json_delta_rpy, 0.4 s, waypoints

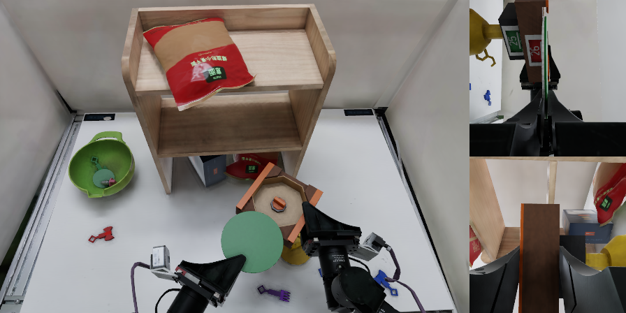R 265 -163 231, 100 2 -1, -1 -1 -100, 40. L 156 -5 244, 87 -50 2, -1 1 100, 4. Camera 0 11 831, 56 -2 -83, -1 -100 2

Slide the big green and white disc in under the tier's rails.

{"right": {"position": {"x": 0.0, "y": 0.0, "z": -0.1}, "grip": 0.00}, "left": {"position": {"x": 19.6, "y": -14.9, "z": -3.9}, "rotation": {"roll": -0.3, "pitch": 0.5, "yaw": -0.9}, "grip": 0.00}}
